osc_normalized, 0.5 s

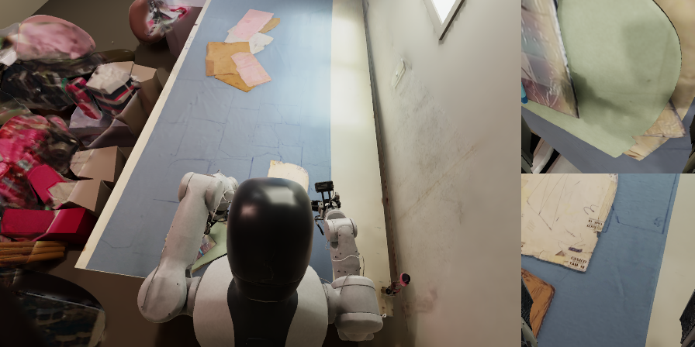R 462 -240 173, 83 12 -55, 17 -99 3, 120. L 370 234 28, -28 27 -92, 67 -64 -39, 120. Camera -111 -5 1241, 54 3 -84, 4 -100 0

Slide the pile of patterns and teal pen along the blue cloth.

[0.000, 0.000, 0.000, 0.000, 0.000, 0.000, -1.00, -0.133, 0.007, 0.005, 0.009, 0.006, -0.121, -1.00]
